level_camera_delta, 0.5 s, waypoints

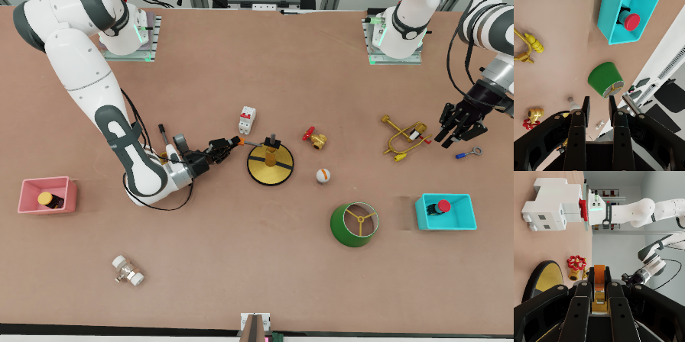R -69 924 434, 85 1 53, 1 -100 1, 13. L 515 812 383, -45 71 -54, 20 -51 -84, 28. Camera 1027, 0 94 34, 100 0 0

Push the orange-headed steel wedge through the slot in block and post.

R507497487500507499487 L500500500500500500501
